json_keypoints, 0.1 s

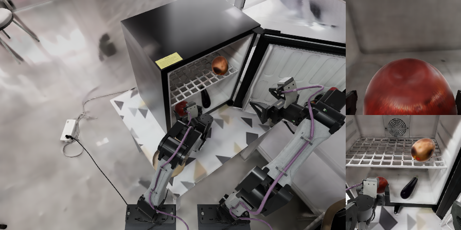R 321 -254 402, 77 56 -30, 59 -81 -1, 90. L 474 7 104, 87 47 -13, 47 -88 -1, 89. Camera -94 37 962, 53 2 -85, 0 -100 -2
{"right": {"points": [228.1, -321.4, 437.7, 288.6, -209.6, 402.5, 352.7, -298.4, 401.1]}, "left": {"points": [369.0, -50.0, 119.7, 499.6, -41.6, 103.7, 447.9, 54.7, 105.3]}}

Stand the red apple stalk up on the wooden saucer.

{"right": {"points": [228.3, -321.5, 437.5, 288.8, -209.6, 402.5, 353.0, -298.4, 401.0]}, "left": {"points": [382.2, -47.6, 109.9, 512.5, -36.6, 92.9, 458.8, 58.9, 95.3]}}
